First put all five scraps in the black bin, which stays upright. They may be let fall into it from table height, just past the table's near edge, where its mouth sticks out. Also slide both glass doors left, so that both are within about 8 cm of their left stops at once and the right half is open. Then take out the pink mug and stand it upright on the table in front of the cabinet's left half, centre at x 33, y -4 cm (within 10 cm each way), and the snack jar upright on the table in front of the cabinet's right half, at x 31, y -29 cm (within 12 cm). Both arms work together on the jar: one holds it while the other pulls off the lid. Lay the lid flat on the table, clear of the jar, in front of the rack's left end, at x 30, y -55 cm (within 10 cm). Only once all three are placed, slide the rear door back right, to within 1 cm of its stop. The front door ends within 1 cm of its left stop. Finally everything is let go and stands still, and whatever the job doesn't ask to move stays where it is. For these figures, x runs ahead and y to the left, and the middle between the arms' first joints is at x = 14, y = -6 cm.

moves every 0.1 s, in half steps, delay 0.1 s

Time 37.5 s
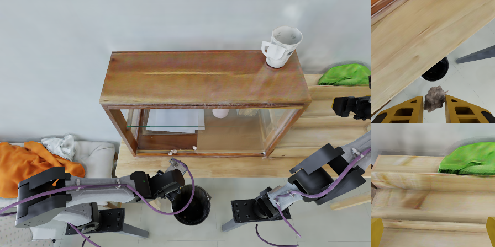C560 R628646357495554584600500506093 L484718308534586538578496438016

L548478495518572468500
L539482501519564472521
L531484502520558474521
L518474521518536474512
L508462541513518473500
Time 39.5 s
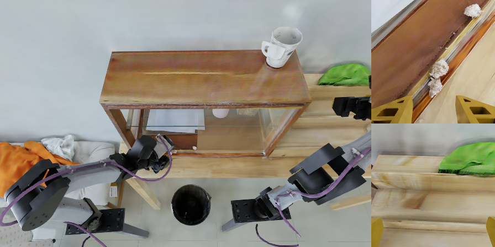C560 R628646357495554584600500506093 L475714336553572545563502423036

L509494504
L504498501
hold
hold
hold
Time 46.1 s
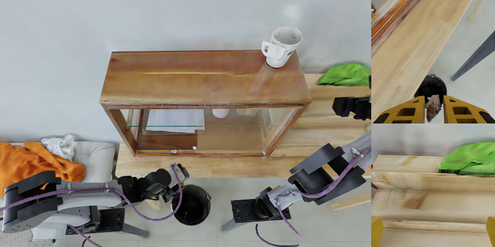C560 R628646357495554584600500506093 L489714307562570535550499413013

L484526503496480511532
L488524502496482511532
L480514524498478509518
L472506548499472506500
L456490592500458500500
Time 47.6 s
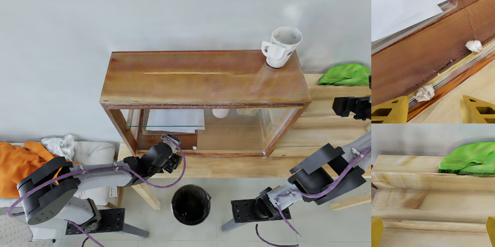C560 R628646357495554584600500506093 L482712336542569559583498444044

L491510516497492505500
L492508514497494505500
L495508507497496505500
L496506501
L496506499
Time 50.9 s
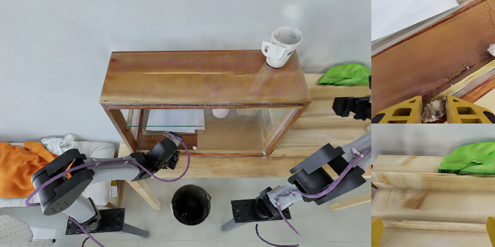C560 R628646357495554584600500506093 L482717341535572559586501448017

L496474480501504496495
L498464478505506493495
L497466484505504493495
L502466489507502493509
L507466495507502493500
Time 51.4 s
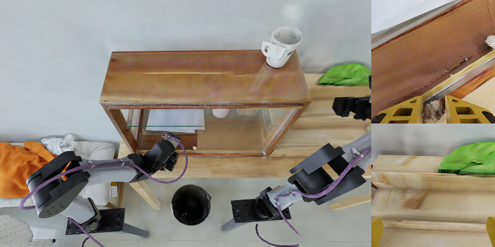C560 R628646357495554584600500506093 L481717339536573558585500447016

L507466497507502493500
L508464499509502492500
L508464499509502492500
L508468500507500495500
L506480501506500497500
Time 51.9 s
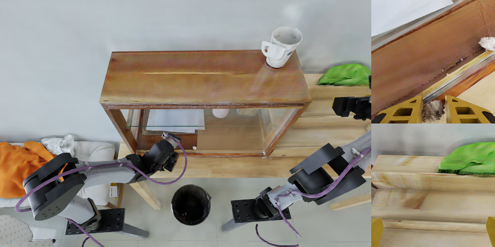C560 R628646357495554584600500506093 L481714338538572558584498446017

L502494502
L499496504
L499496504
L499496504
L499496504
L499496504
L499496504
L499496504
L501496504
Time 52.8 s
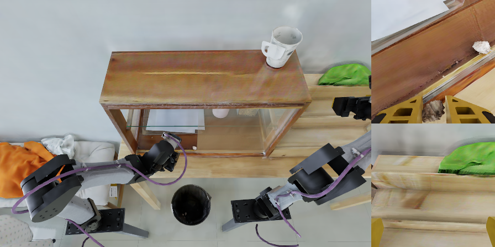C560 R628646357495554584600500506093 L482713338539571559584498446017

hold
hold
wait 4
L518490474500520492500
L535482447503540485500
L548484410504566477500
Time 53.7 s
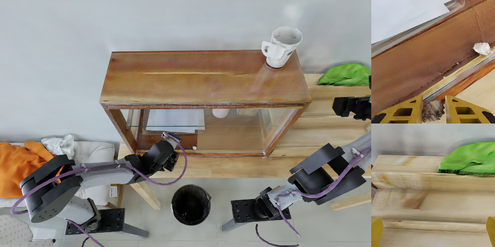C560 R628646357495554584600500506093 L482712338541570559583499444017

L557492381505588473500
L557504378505596471500
L557504381507600470500
L552506388505598471500
L545508392505594471500
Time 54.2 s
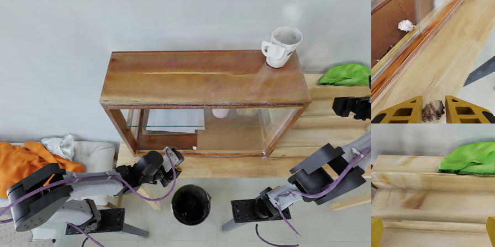C560 R628646357495554584600500506093 L487713321567564538554492416017

L534516408502578477500
L522520423501564482500
L514508446504558477500
L507500462507556472500
L497506474507548472500
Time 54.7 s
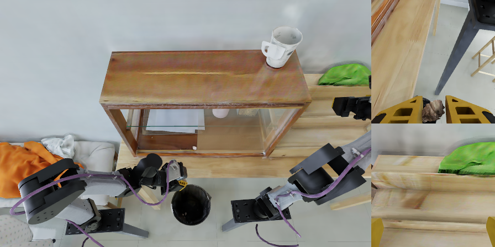C560 R628646357495554584600500506093 L495714307584554506514490401017

L494508477505544475500
L492512477503536481524
L490514481499528486524
L494506503500516488513
L499502527500506490500
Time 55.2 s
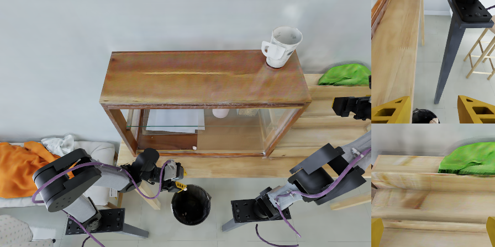C560 R628646357495554584600500506093 L495715308589545493495494400039

L505492562502496489500
L517482590506492487500
L520486598506492487500
L517496590504492489500
L511510571500496492500
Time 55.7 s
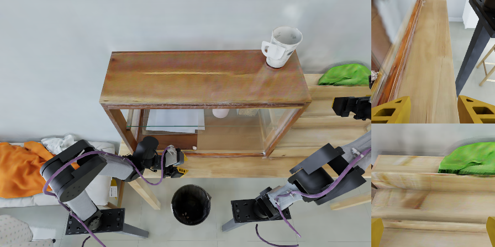C560 R628646357495554584600500506093 L496713325591541504504499400039

L510516563499498492500
L509518557499500494500
L510516551499500494500
L508516541499502494500
L506518533497504494500
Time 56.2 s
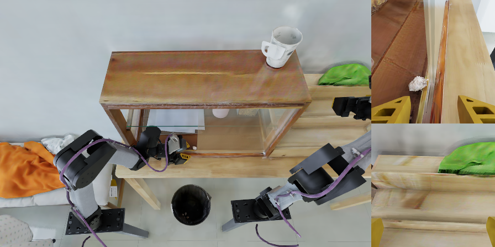C560 R628646357495554584600500506093 L499714338591540511512501401039

L504516522497504494500
L502510512497506494500
L500506502497508494500
L500506502497508494500
L500506502497508494500
L500506502497508494500
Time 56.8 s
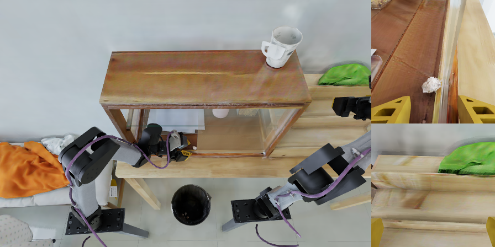C560 R628646357495554584600500506093 L499716342591540512513500401039

L500504500499506494500
L501502496499506496500
L503502493
L501504494
L499504496
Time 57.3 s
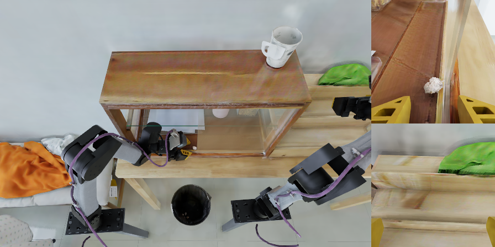C560 R628646357495554584600500506093 L499716342592537509510499400039

L500504498
L500504498
L500504498
L498504498
L498504498
L500504498
L498504498
L500504498
L498504498
L498504498
hold
L498504498
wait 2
L511504502500500500495
L521504504502502500495
L526502507502504500495
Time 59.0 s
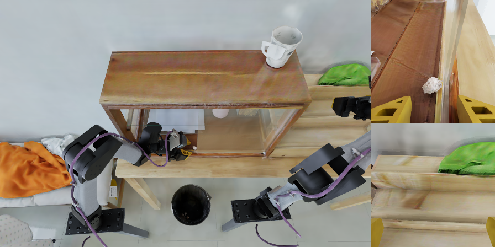C560 R628646357495554584600500506093 L500717342592537508509499400037

L532494510504504497495
L525494505
L519496503
L514496501
L513496502
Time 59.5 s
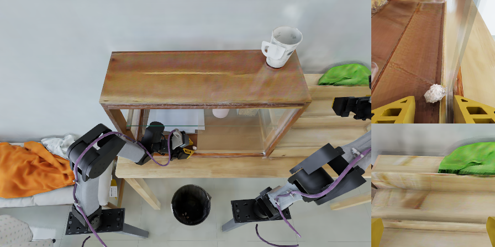C560 R628646357495554584600500506093 L502717343593536507508499400031

L513496502
L513496502
L511496502
L507496503
L501498504
hold
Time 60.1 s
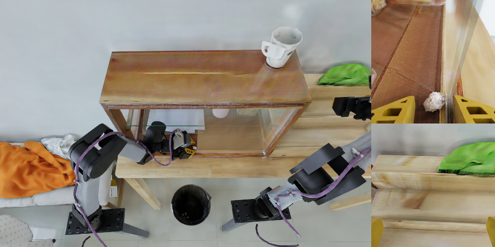C560 R628646357495554584600500506093 L504716343593536506507500400031

hold
hold
hold
hold
hold
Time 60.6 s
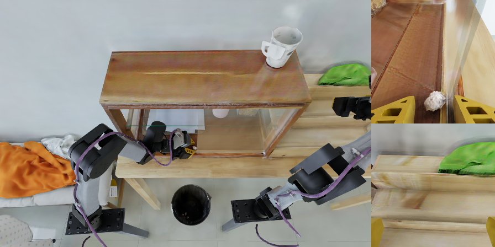C560 R628646357495554584600500506093 L504717343593536507507500400031

hold
L502498500502500500495
L504498499502500500495
L504498499502500500495
L504498499502500500495
L504498499502502500495
L504498499502502498495
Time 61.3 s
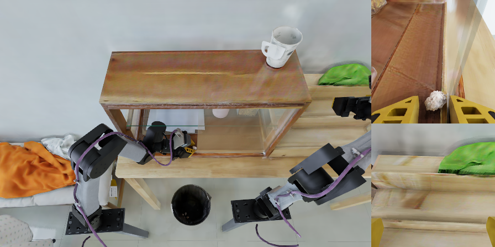C560 R628646357495554584600500506093 L504717343593537507507500400023

L502496502502500498495
L502496502502500498495
L501496504502500500495
L501498506502498500495
L501498506502498500495
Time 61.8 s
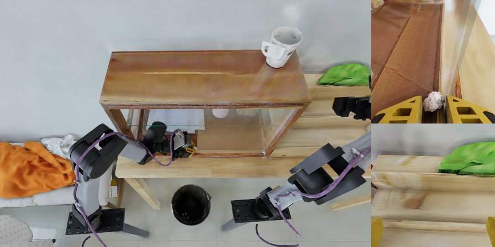C560 R628646357495554584600500506093 L504717342593537506506500400018

L501496506502498500495
L490492500502498500509
L479486496502496500500
L469484487
L461484477500496500500
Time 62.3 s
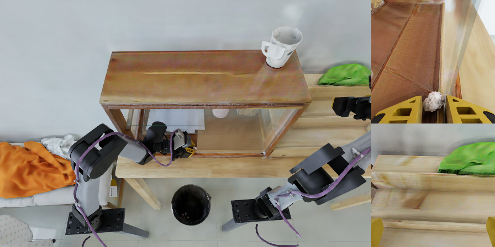C560 R628646357495554584600500506093 L504717342593537506507500400018

L465484478
L473484487
L482484493
L482484493
L482484493
L482484493
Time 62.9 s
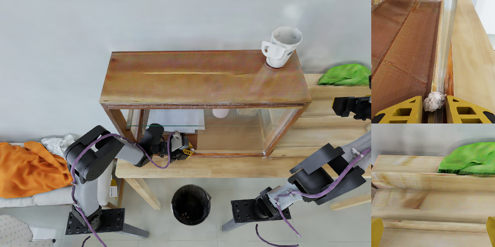C560 R628646357495554584600500506093 L501717340592538507508499400018

L487486494
L495490495
L497496494
L499500494
L499500496
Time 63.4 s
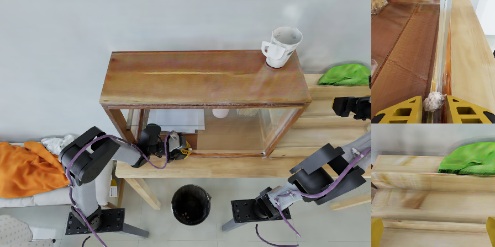C560 R628646357495554584600500506093 L499715340592537509509500400018

hold
hold
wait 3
L498496480498504500500
L497496460496506503500
L493494430496508503500
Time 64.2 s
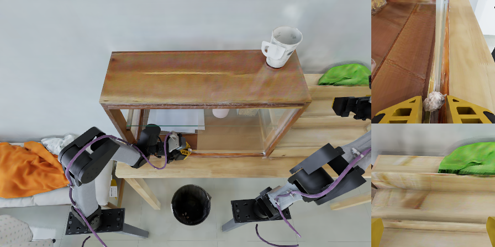C560 R628646357495554584600500506093 L498714339593537508509500400018

L496496411494512503500
L499504394493512503500
L503508394493510503500
L499512398493508503500
L498512405493506505500
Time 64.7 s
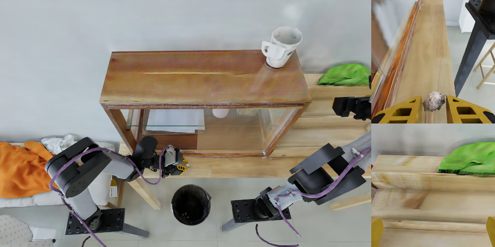C560 R628646357495554584600500506093 L496714320592538498500496400018

L499512427495502505500
L500512443497502505500
L501510473
L502508491499494504500
L505504503501494504500
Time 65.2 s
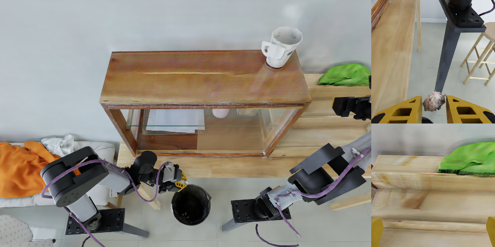C560 R628646357495554584600500506093 L495715306591540491493493400018

L505506503501494504500
L504508501501494504500
L504510501499494504500
L504508499
L502506502
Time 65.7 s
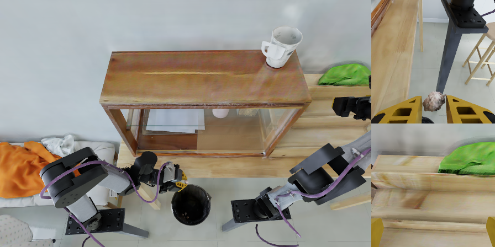C560 R628646357495554584600500506093 L495715306591540493495494400018

L500506502
L500504500
L500504500
L500504498
L500504498
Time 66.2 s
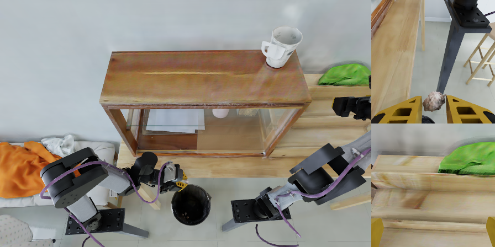C560 R628646357495554584600500506093 L495715306591541494497493400018

L500504498
L500504498
L500504498
L500504498
L500504498
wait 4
L500496500502500500538
L503494504502500498538
